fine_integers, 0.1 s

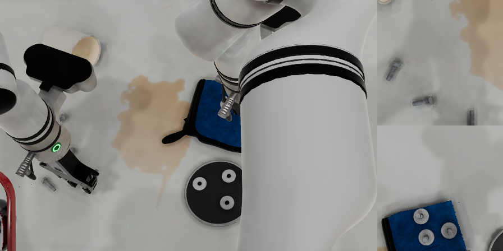R 378 -178 59, 10 -4 -99, -49 -87 -1, 27. L 298 94 31, 0 0 -100, -40 -91 0, 20. Camera -16 -213 871, 43 15 -89, 3 -99 -15
37824,-17758,5905,30169,-7969,1767,2706,29844,9363,3144,30716,-6483,31,2030

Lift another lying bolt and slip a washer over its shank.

36078,-19327,4613,30052,-8788,1047,2856,30032,9253,2652,30697,-6509,33,1995
